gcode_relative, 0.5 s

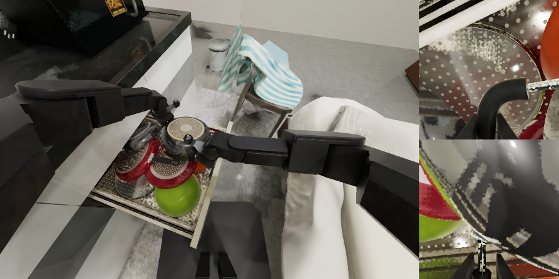R 424 52 -201, 6 31 -95, 90 -44 -9, 17. L 638 256 -248, -4 5 -100, -66 -75 -1, 15. Base. Camera 219 23 323, 50 0 -87, 0 -100 0

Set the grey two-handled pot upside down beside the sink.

T1 G91 G1 X8.3 Y-9.4 Z82.3 A-0.5 B-1.7 C2.8 S0.0
T2 G91 G1 X-0.8 Y1.0 Z88.2 A-0.5 B-1.9 C3.0 S0.0
